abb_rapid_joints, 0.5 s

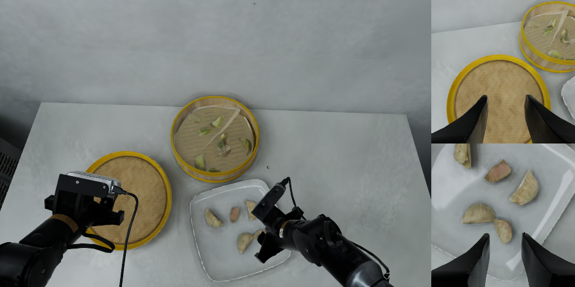R joints 31 88 -46 7 37 -22, 246 -119 78, 17 21 -96, 74 -67 -2, 35. L joints -10 62 -44 -3 32 3, 302 238 214, 68 -11 -73, -19 -98 -3, 39. Camera 149 0 777, 43 1 -90, 2 -100 -1
T_ROB_R: MoveAbsJ [30.8,87.6,-46.4,7.5,36.7,-21.7], vmax, fine, tool0;
T_ROB_R: g_MoveTo 35.0;
T_ROB_L: MoveAbsJ [-9.9,62.1,-44.4,-2.8,31.8,3.4], vmax, fine, tool0;
T_ROB_L: g_MoveTo 38.8;

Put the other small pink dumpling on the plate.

T_ROB_R: MoveAbsJ [32.6,93.4,-64.3,-3.6,42.0,6.3], vmax, fine, tool0;
T_ROB_R: g_MoveTo 36.5;
T_ROB_L: g_MoveTo 38.9;
